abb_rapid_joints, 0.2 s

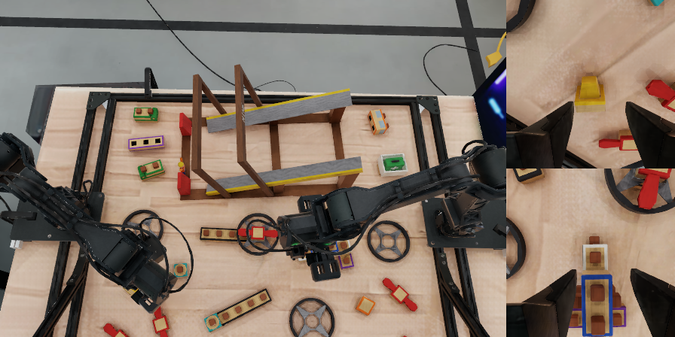R joints 13 104 76 -53 1 3, -74 -105 97, -2 14 -99, 99 15 0, 45. L joints -35 88 47 -50 12 -84, -164 292 58, -16 13 -98, -64 -77 0, 45. Camera -289 24 1029, 40 0 -92, 2 -100 1
T_ROB_R: MoveAbsJ [12.6,104.2,76.0,-53.2,1.1,2.8], vmax, fine, tool0;
T_ROB_R: g_MoveTo 45.1;
T_ROB_L: MoveAbsJ [-34.8,87.9,47.4,-49.8,12.3,-84.3], vmax, fine, tool0;
T_ROB_L: g_MoveTo 44.8;

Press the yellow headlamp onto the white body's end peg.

T_ROB_R: MoveAbsJ [13.2,104.8,77.0,-55.0,1.2,2.7], vmax, fine, tool0;
T_ROB_R: g_MoveTo 45.2;
T_ROB_L: MoveAbsJ [-34.1,87.2,46.2,-49.7,13.8,-84.3], vmax, fine, tool0;
T_ROB_L: g_MoveTo 45.2;
